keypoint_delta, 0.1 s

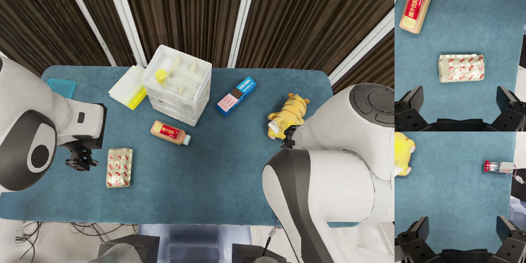R 235 555 132, 4 100 2, -1 2 -100, 79. L -271 539 172, 1 100 3, 1 3 -100, 85. Camera 850, -1 93 37, 100 1 0

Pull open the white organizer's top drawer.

R451516521502498499522500510 L462491495508500498483502496
